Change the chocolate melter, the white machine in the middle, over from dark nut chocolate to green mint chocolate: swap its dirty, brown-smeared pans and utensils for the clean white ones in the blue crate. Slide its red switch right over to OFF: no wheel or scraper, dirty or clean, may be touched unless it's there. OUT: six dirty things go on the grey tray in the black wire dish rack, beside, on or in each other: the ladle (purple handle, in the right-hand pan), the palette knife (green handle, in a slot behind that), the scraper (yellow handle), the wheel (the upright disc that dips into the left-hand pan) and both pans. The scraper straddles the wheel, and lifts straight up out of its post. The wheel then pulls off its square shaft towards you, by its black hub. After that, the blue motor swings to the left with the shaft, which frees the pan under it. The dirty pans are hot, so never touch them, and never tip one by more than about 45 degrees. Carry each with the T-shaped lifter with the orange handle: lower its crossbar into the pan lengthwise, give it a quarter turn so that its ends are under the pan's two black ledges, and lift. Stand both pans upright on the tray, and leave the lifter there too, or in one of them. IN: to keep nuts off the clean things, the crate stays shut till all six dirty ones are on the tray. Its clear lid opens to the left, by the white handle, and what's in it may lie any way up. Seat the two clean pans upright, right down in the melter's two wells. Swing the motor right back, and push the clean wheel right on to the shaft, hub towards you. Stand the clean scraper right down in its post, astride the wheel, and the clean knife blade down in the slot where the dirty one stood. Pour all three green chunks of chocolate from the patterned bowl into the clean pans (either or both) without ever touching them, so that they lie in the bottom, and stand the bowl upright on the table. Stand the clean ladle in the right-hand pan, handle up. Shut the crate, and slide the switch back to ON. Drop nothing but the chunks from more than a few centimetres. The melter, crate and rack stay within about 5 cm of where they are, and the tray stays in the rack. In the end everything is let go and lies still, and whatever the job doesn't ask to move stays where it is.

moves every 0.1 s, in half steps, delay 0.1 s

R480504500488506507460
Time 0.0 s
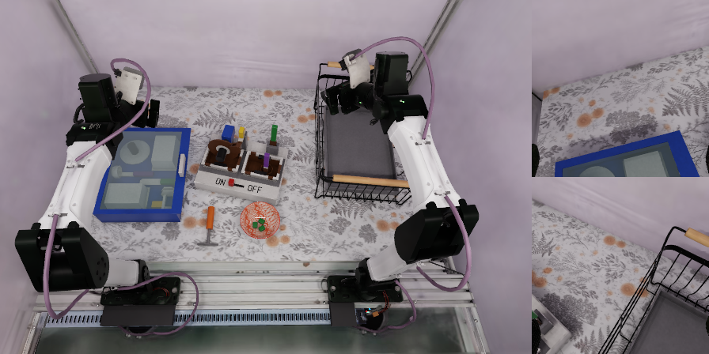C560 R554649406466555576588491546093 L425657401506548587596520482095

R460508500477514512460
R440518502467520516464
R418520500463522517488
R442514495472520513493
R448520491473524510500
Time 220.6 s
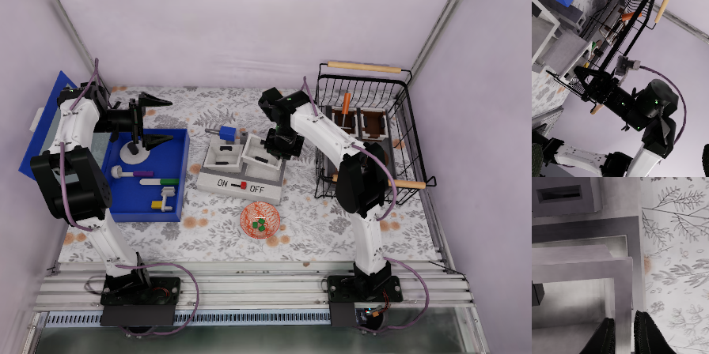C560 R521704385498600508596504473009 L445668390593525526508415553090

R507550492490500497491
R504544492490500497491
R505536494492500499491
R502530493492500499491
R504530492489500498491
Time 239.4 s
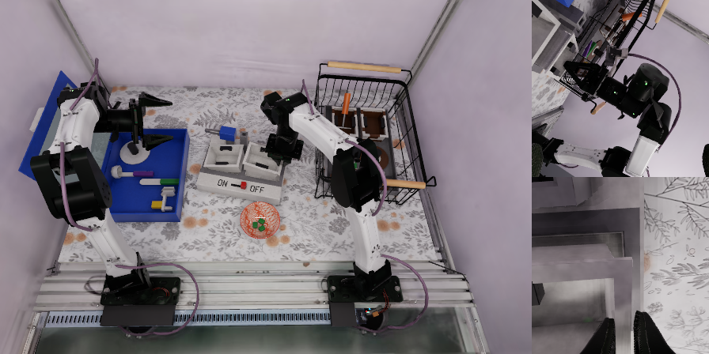C560 R522711383497600496597502477009 L445669390593525526508415553091

R494548502502502499492
R496548498
R498544497
R496536498
R496538498503500498492
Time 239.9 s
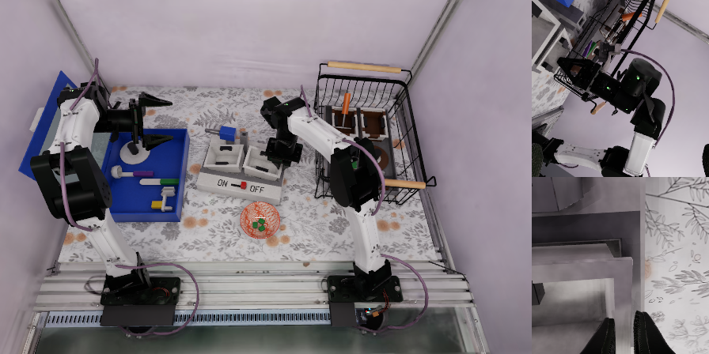C560 R522715383497600496597502477009 L445669390593525526508415553091

R498542494
R498540494
R496538495
R496538495
R496538495
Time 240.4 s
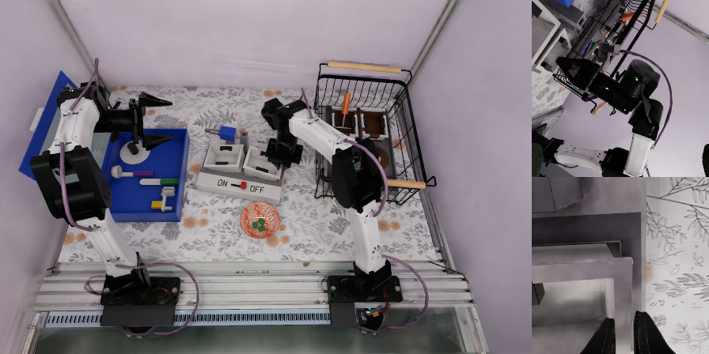C560 R522716383496600497597503477009 L445669390593525526508415553091

R496538495
R496538495
R496536495498500494492
R498536497498500494492
R498536497498500494492
R496536495498500494492
R498534497498500494492
R498534497498500494492
R498534497498500494492
R498534497498500494492
R499534496498500494492
R499534496498500494492
R499534496498500494492
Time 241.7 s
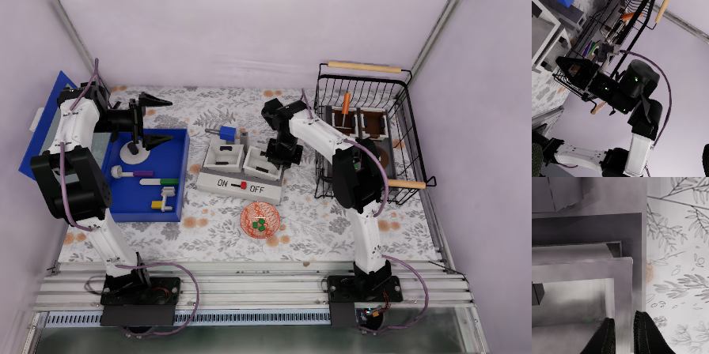C560 R522716383496600498597504477009 L445669390593525526508415553091

R500518497
R503500500499502496492
R503486500
R503470500499502498492
R502454503
R502442503501502502492
R506454501
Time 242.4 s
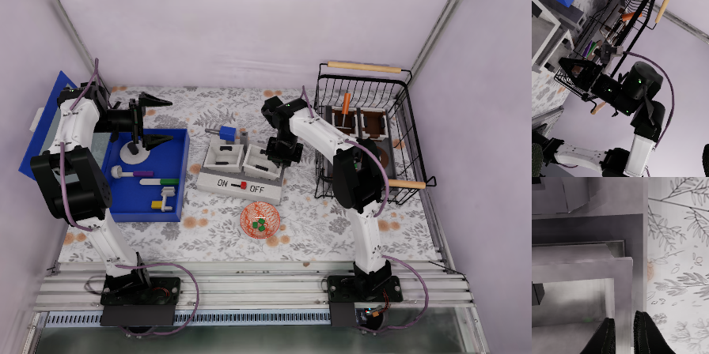C560 R521712384495600499597505477009 L445669390593525526508415553091

R506470495
R508478494
R506478498
R503478500
R504478502
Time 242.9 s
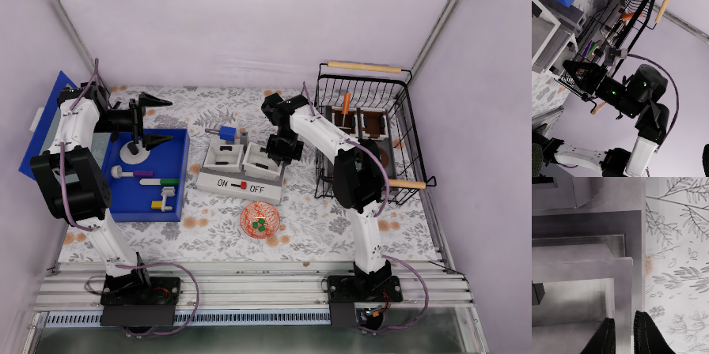C560 R522711384496600498597504477009 L445669390593525526508415553091

R504480502
R504484502
R502490499
R500490500
R498492501
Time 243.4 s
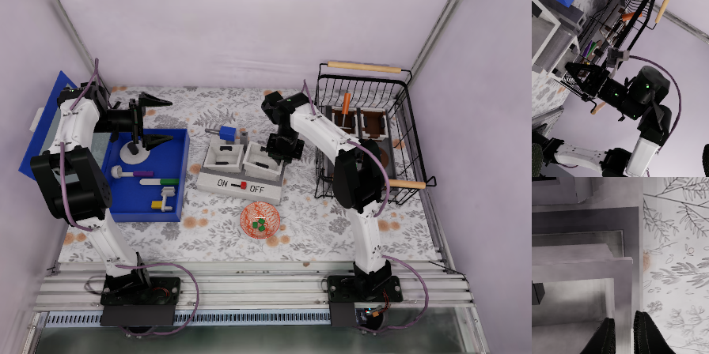C560 R522709383496600498597503477009 L445669390593525526508415553091

R500492503
R498494501
R498494501
R498494501
R498496501
hold
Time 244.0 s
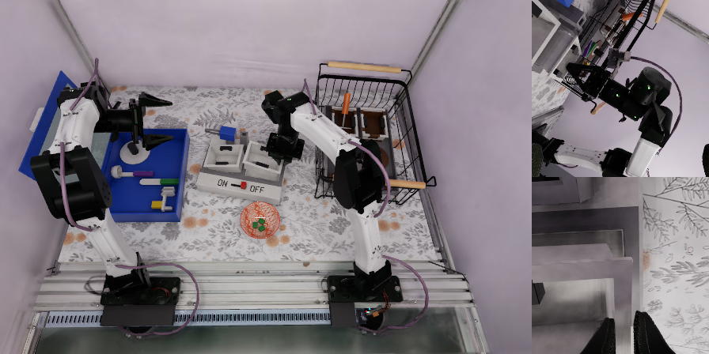C560 R522708383496600498597504476009 L445669390593525526508415553091

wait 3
R501504494496496491492
R503506490490492480492
R502508496491490474492
R503526498488488467492
R508548487485490469492
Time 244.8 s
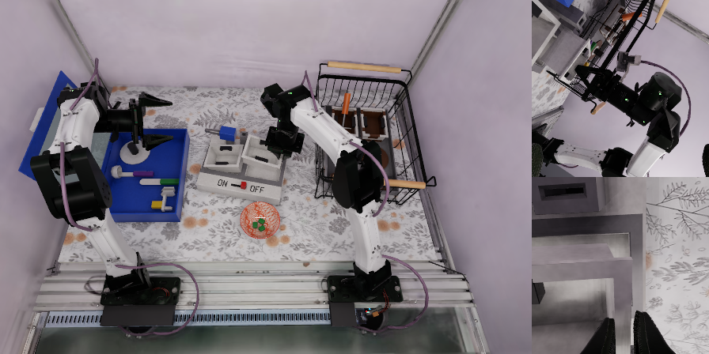C560 R520703386498600501597502478009 L445669390593525526508415553091

R514550482484492472492
R517542483487496479492
R515532489491496484492
R511532492492496486492
R510532493492496486492
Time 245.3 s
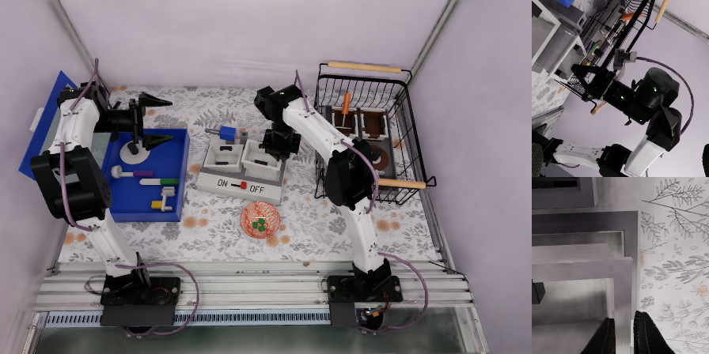C560 R521706385505600498598494480008 L445669390593525526508415553091

R507530492492496489492
R504524495494496492492
R500510497
hold
R500494500
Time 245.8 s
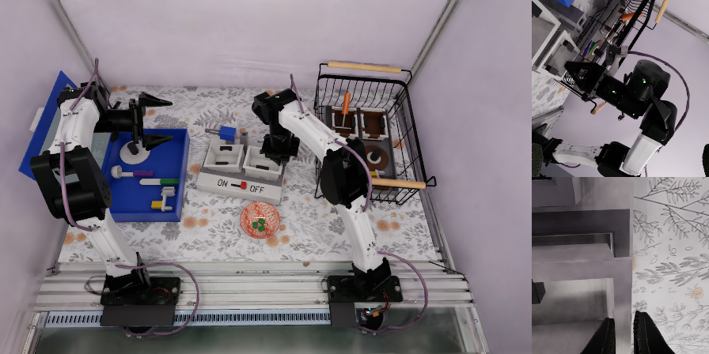C560 R522710384510599494598489481008 L445669390593525526508415553091

R500496500
R500496500
R500496500
R500496500
R500496500
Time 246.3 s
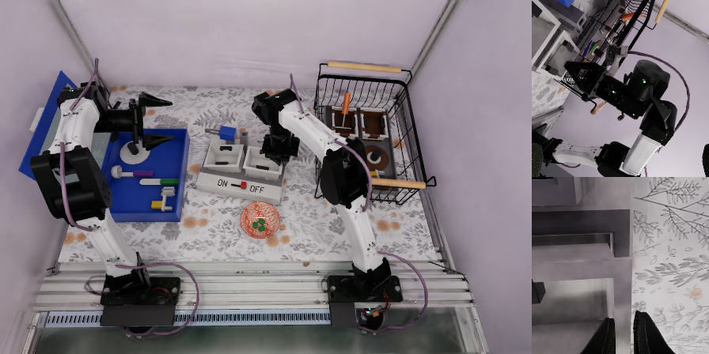C560 R522710384510599494598489482008 L445669390593525526508415553091

R500496500
R500496500
R500496500
R500504500
R500514500
R500524500
R500530503
R498522507
R498518507
R498518504
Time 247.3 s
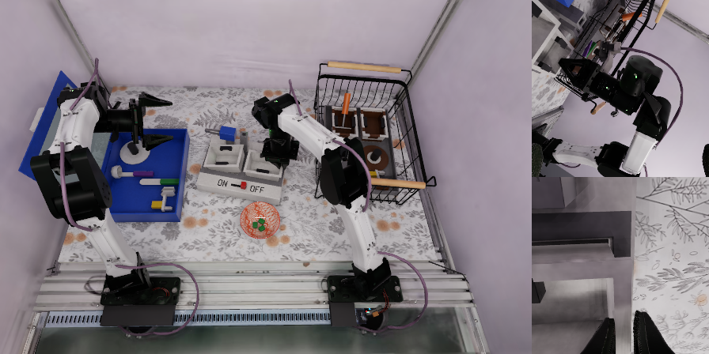C560 R522715383511599494598488482008 L445669390593525526508415553091

R500520503
R500518503
R500516503
R500510503
R500510503
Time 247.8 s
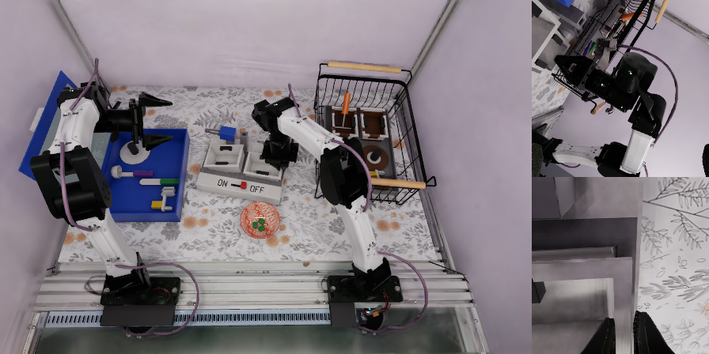C560 R522717383511599494598489482008 L445669390593525526508415553091

R500510503
R500508500
R502508499
R502508499
R502508499
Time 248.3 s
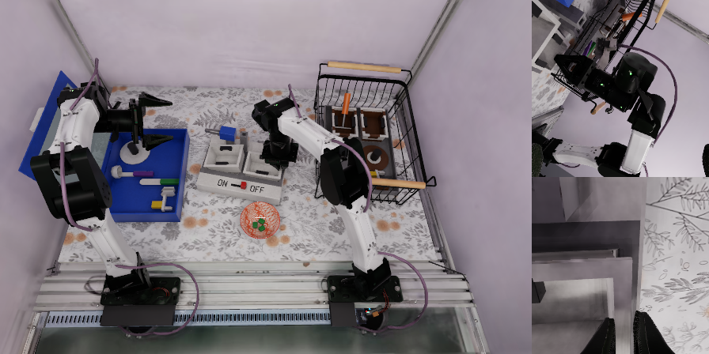C560 R522717384510599495598489482008 L445669390593525526508415553091

R502508499
R502506499
R502506499
R502506499
R502506499
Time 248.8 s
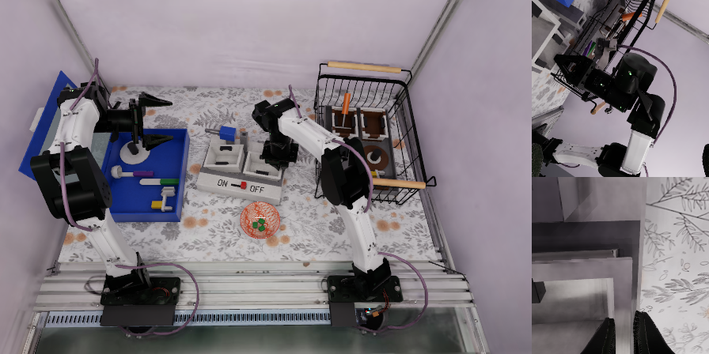C560 R522718384509599495598490482008 L445669390593525526508415553091

R502506499
R502506499
R502506499
R502506499
R502504499
R502504499
R502504499
R502504499
R502504499
R502504499499502498530 L510508500503508515460
R502504499499502498530 L522518499507514530460
R500502500499502498525 L529532499514520542460
R498498504 L530546500516522548474
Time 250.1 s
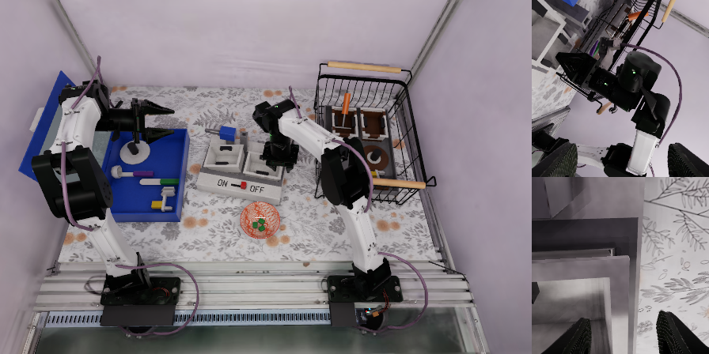C560 R523719383510599494598489482036 L448669390592532522518415550047

R498498504 L521560502517522550480
R498494504 L514566505520522550492
R497462500499500498500 L510566510522522551500
R498432494498500497500 L506566515525524551500
R500434493 L500552517521518539500
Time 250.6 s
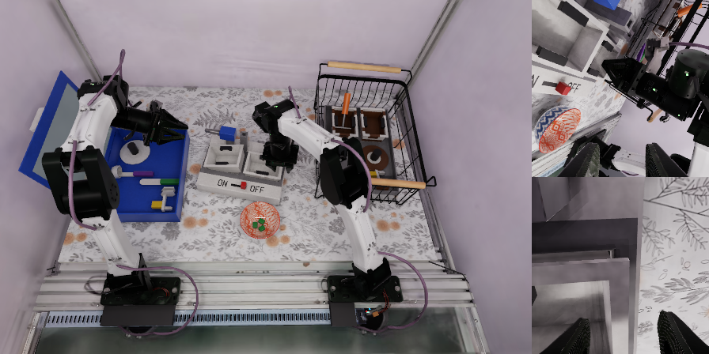C560 R522716384510599494598489481036 L454679387583554511546420539027

R508430501503490498500 L497552520523518538500
R515432511508482497500 L497552522524518539500
R515442517510482497500 L497544520522516533500
R523432528516474501500 L500548520520516535500
R532428531520468503500 L499550518520518535500
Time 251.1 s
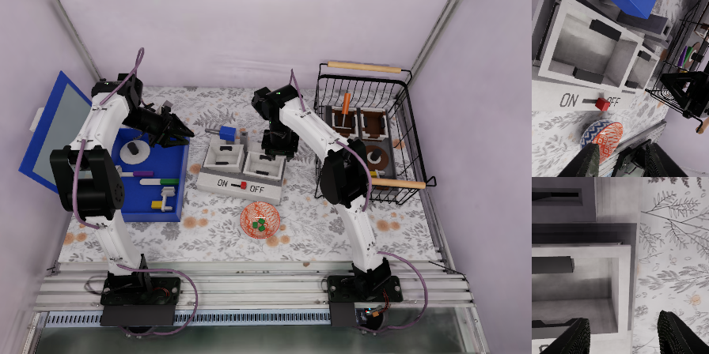C560 R521706387509600499599491486036 L455685388573567509563427526027

R536422533521468505500 L496550518519516533500
R540400540529464513500 L497558520519518536500
R538384544535458521500 L497566520520520540500
R535384544536452528500 L497572522523524545500
R533396538535450531500 L498574524526526548500
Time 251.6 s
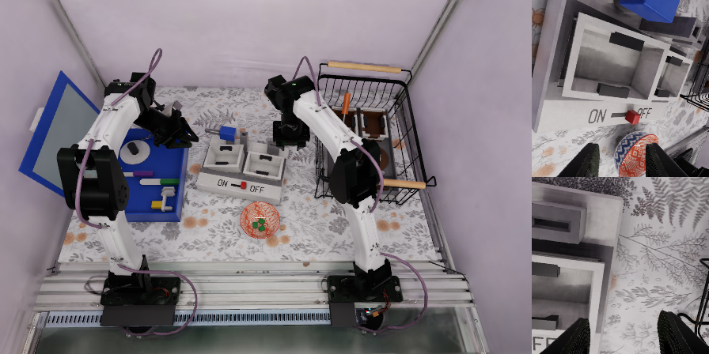C560 R530695393504599510600496502036 L457692389561579508578439511027

R524416529532448534500 L497574530527526550500
R515430521532448534500 L495572534528524549500
R507432520534446537500 L499580536527524547500
R501430519540446538500 L505588534525524544500
R497428517543446538500 L500570530519518533500
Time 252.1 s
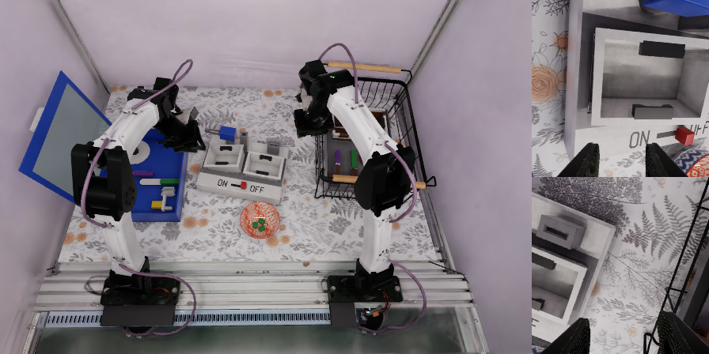C560 R538687396484597520596511525036 L460703391542590510591459490027

R495428514546446536500 L496546528515510521500
R493428510548448534500 L487522527512504513500
R492430506549448533500 L485512523512500509500
R490432503552448534500 L487512519509500508500
R487432499554448533500 L487512517508500507500
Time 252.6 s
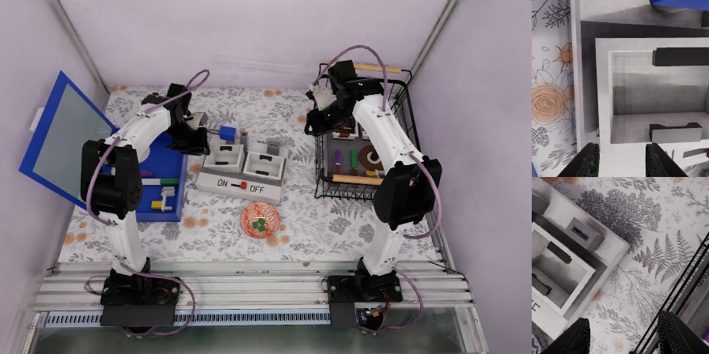C560 R542682396463588529585520548036 L462708392536593511593466483027

R485434496556448533500 L489510513506500505500
R481432491558450532500 L493510508
R479434485560450531500 L494508505
R477434482561450529500 L497504502
R475436479561450529500
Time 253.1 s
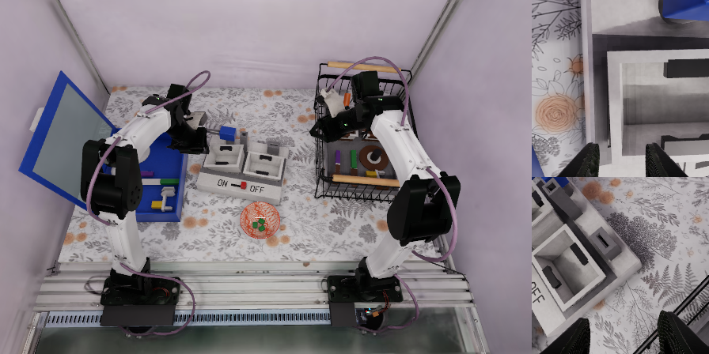C560 R544678393444575536570519569036 L461709394533593514593469482027

R473438473561450529500
R468444466561450532500
R466446463558452532500
R468446469550460528500
R467448475542466524500
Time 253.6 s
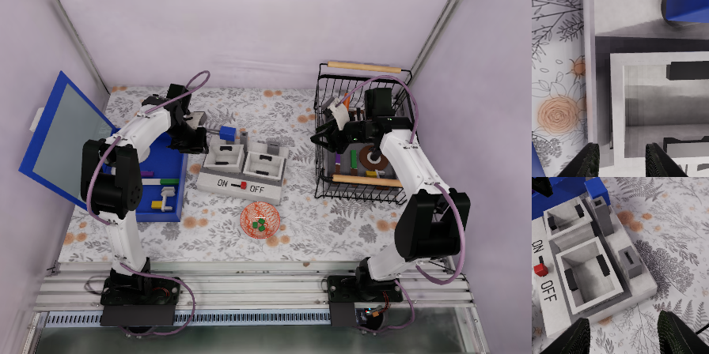C560 R541677387426557537551511585036 L460709394533593514593469482027

R469454478534470520500
R472462476529474516500
R475468473526476515500
R475470473523478515500
R477470472523480515500
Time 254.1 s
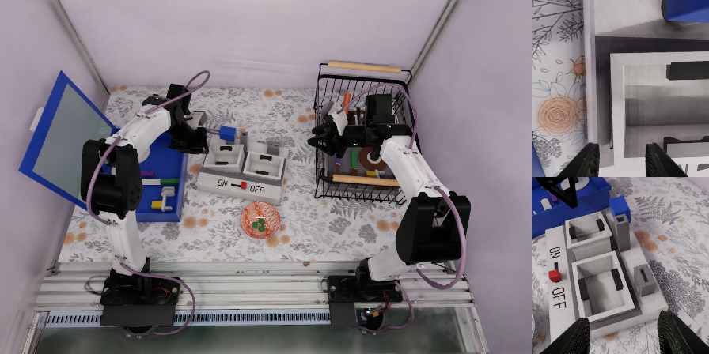C560 R539676384421551534544508590036 L460709394533593514593469482027

R478468474523480515500
R482468479522482513500
R483466483521484512500
R485464486520486510500
R488468487519488509500
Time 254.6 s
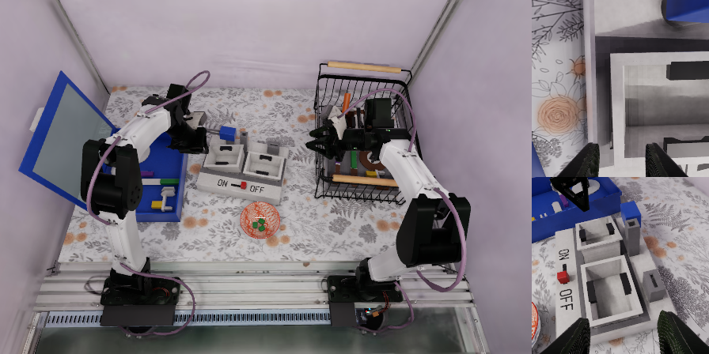C560 R538676383418548532540507591036 L460709394533593514593469482027

R488468487517488510500
R488468487517490510500
R489470488516490508500
R492478493512494506500
R495490496505496504500
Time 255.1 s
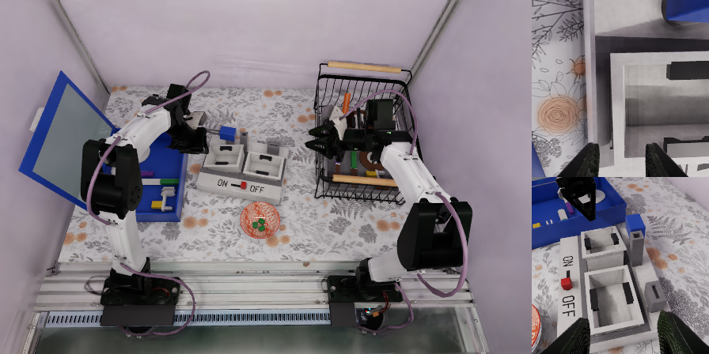C560 R537672381415542532536501593036 L460709394533593514593469482027

hold
R500506500
R500506500
R501506502
R501506502
R500506500
R500506500
R501506502
R501506502
R501506502
R501506502 L505514506502498499500
R501506502 L508526511
R501506502 L509532516504498499500
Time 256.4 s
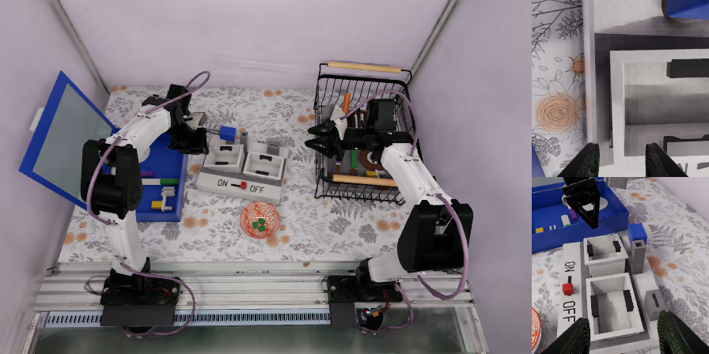C560 R536672381415541532535501594037 L460712393533593513594469483027

R501504502 L514530519506498498500
L514522519507498500500
L516514518509498498500
L515514517509500498500
L513514515507500500500
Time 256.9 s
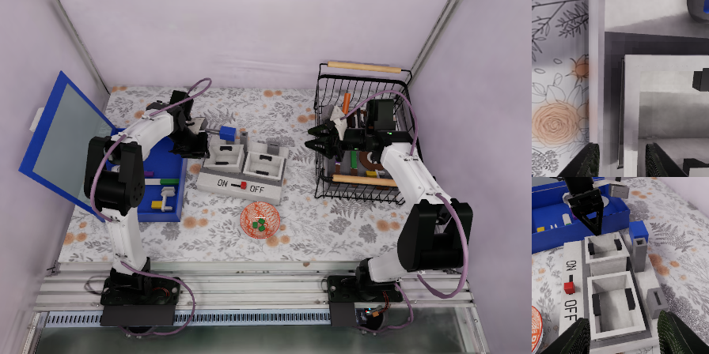C560 R536672381415542531535502594037 L460717394533593513594468485027

L515514517507500500500
L517514517507502500500
L516508515507502500500
L515504511507502500500
L513498511507502500500
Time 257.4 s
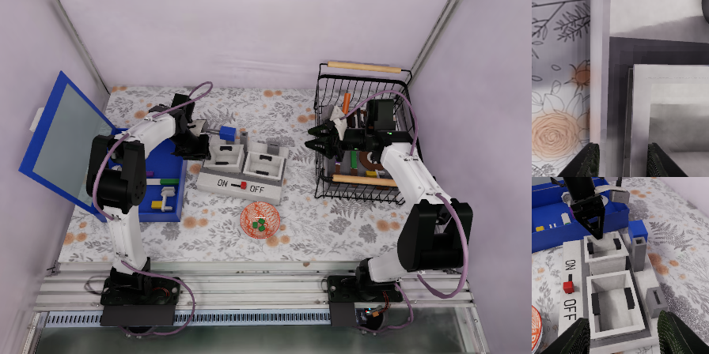C560 R536672381415542532536502593037 L461720395534593513594468486027

L513496511507502500500
L513494511507502500500
L513494511507502500500
L512494509
L508496507
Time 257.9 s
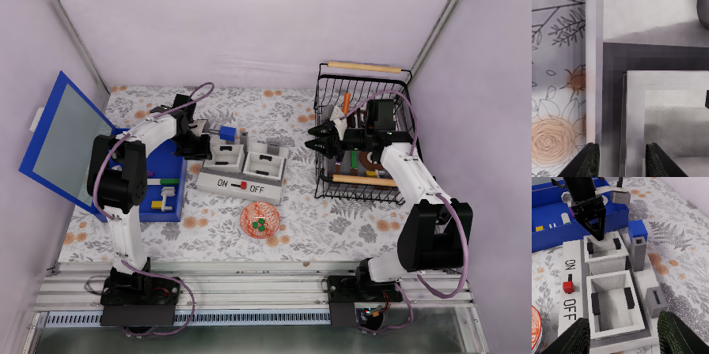C560 R536672381415542532536502593037 L463720396534593515593468484027

L501496504
L497496502
L496498501
L496498501
L496498501
L497498500
hold
L497498500500500503473
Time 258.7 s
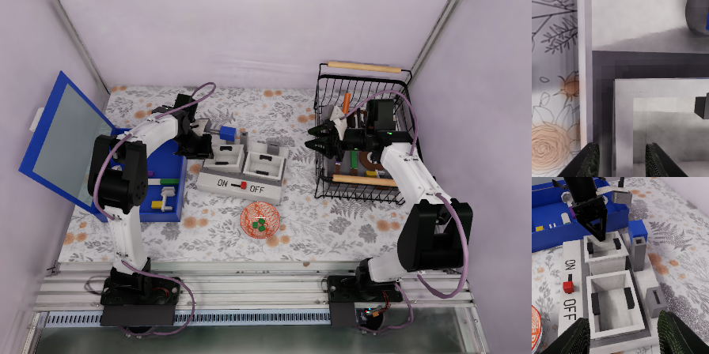C560 R536672381415542532536502593037 L463719396534593515593468484027

L497498500500500503473
L497498500500500500486
L497498500498500501493
L497498500500500503493
L500498500500500503493
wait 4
L496486501501500512493
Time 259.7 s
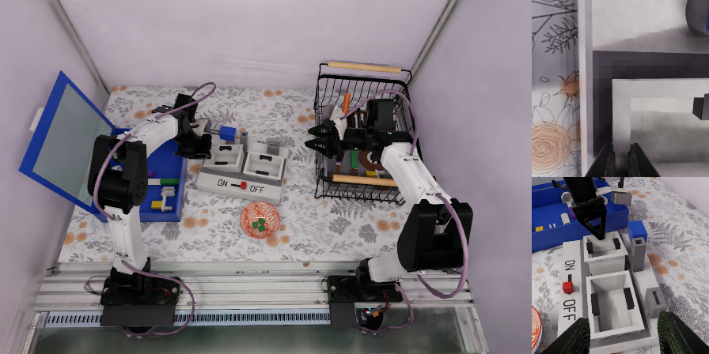C560 R536672381415542532536502593037 L463719396534593515594469484008

L493476500503500525493
L496466501504502532493
L500460500505504534493
L500456500506504532493
L500458500507502530493
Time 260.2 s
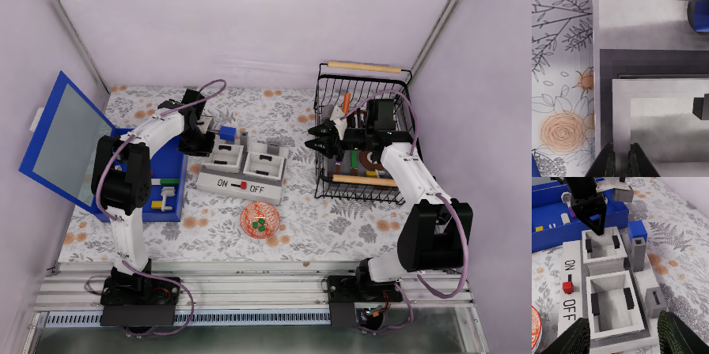C560 R536672381415542532536502593037 L462715396516597517597487481008

L498472501505500521493
L498480504503498510493
L498490504
L502492506
L506492508
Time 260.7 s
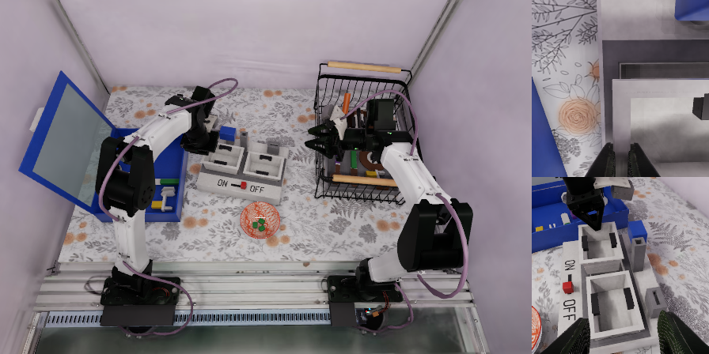C560 R536672381415542532536502593037 L462712394507598516598497480008

L508492511505500496493
L508494511505500496493
L507496510505500496493
L503498508
L503498508
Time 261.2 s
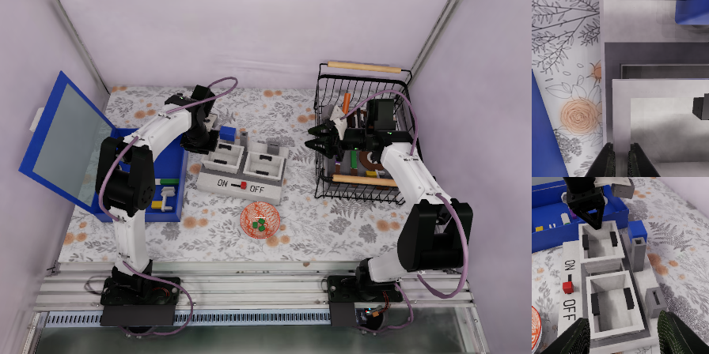C560 R536672381415542532536502593037 L462711395507598517598497480008

L504498505
L502500503
hold
hold
hold
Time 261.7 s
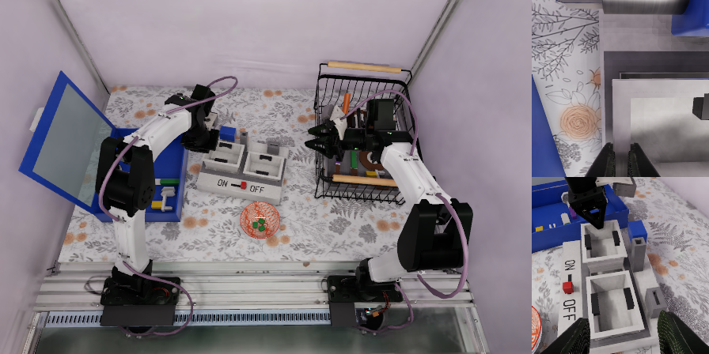C560 R536672381415542532536502593037 L463711396507598519598496480008

L502502496
L501502494
L499502496
L499502496
L499502496
L499502496
L499510496
L501518494
L502528493
L502528496
L503526500
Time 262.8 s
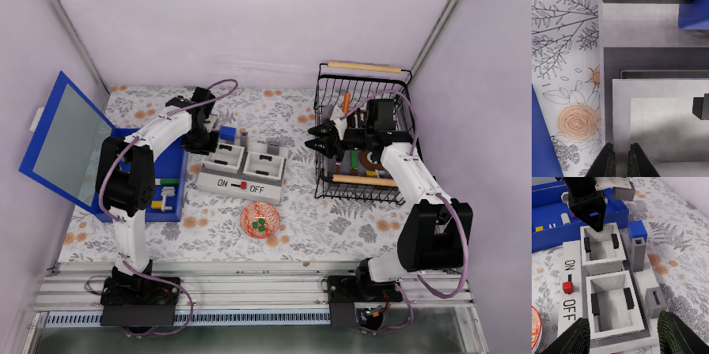C560 R536672381415542532536502593037 L462714396507598519598497480008

L500524500
L500524500
L500526500
L500526500
L502524499
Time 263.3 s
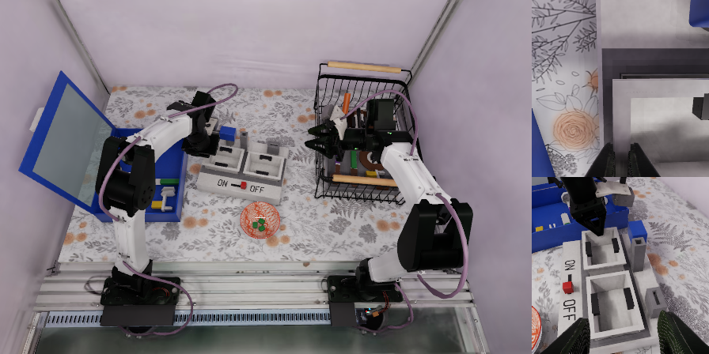C560 R536672381415542532536502593037 L462716396508598520598496480008

L502522499
L502518499
L499516498
L499516498
L499518496
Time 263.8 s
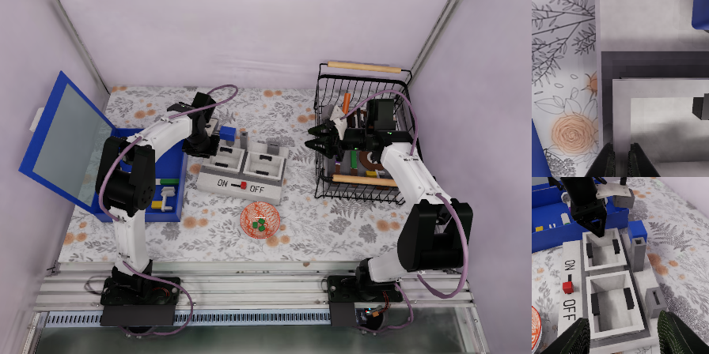C560 R536672381415542532536502593037 L462717396508598521598496480008

L500516497
L499516496
L499510498
L499506498
L499506498
L499506498
L499506498
L499504498
L499504498
L497504500
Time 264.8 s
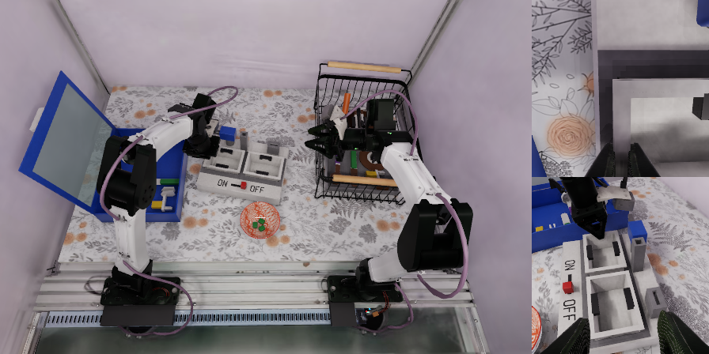C560 R536672381415542532536502593037 L463719396508598519598495480008

L497504500
L497504500
L499504498
L499504498
L499504498498500501527
L497504500498500501527
L499502498498500501524
L500486500
L501476502
L500476503
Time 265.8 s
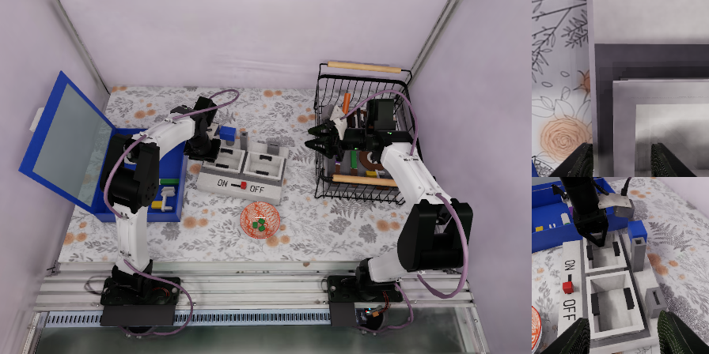C560 R536672381415542532536502593037 L463722395507598516598496481033

L500476503
L500478503
L501478504
L501478504
L499454498
L496432491500500500500
L485422486498504501500
